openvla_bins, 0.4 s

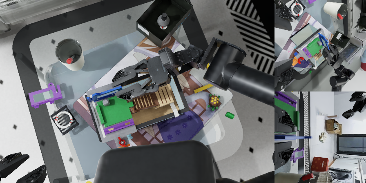R -60 -8 1036, -91 37 19, -33 -92 21, 20. L -265 182 890, 62 -46 63, 78 28 -56, 62. Camera 1174, 0 -21 -98

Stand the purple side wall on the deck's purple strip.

127 128 128 128 128 128 62 128 128 128 128 128 128 193
